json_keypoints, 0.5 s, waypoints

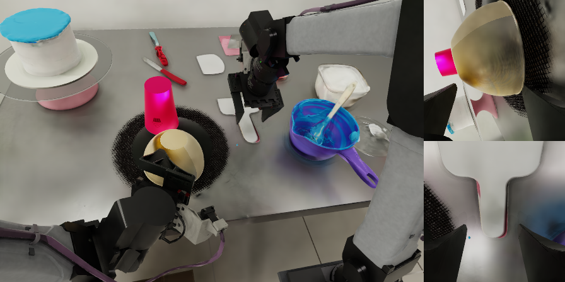R 393 -226 46, 31 1 -95, 2 -100 0, 67. L 251 8 59, 81 -44 -39, -33 21 -92, 87. Camera -15 -19 502, 59 -16 -79, -17 -98 8
{"right": {"points": [356.3, -227.3, 160.2, 392.4, -182.9, 46.2, 394.4, -269.5, 46.0]}, "left": {"points": [154.1, 61.0, 106.5, 233.1, 19.2, 10.3, 268.5, -3.5, 108.4]}}

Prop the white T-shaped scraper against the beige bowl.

{"right": {"points": [356.2, -227.4, 160.1, 392.3, -183.0, 46.1, 394.2, -269.6, 45.9]}, "left": {"points": [134.6, 70.6, 111.7, 215.3, 28.7, 16.9, 251.0, 9.7, 116.0]}}
